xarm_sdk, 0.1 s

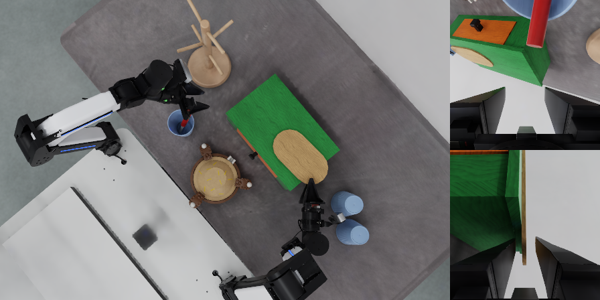R 394 -213 103, 67 74 -1, 2 0 100, 27. L 307 179 180, 61 -54 -59, 35 84 -41, 51. Camera 176 -70 1286, 7 9 -99, 75 -66 0
right.set_servo_cartesian([394.4, -212.9, 103.2, 90.5, -0.8, 137.6])
right.set_gripper_position(263)
left.set_servo_cartesian([307.3, 179.3, 180.0, -145.2, 44.4, -176.8])
left.set_gripper_position(492)

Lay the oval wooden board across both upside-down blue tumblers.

right.set_servo_cartesian([394.6, -213.1, 102.9, 90.5, -0.9, 137.5])
right.set_gripper_position(219)
left.set_servo_cartesian([307.4, 179.4, 179.8, -145.3, 44.4, -176.8])
left.set_gripper_position(484)
